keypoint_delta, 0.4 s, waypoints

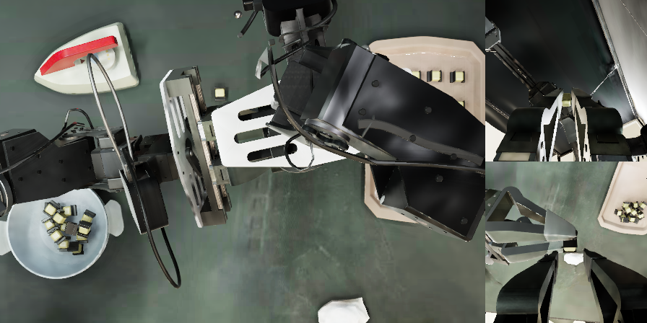R 58 592 61, 0 100 0, 98 0 22, 29. L 50 619 68, 96 -28 5, -18 -47 86, 17. Camera 861, 0 100 7, 100 0 0

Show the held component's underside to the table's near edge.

R500500500495500499504500501 L502491496503506488498490515
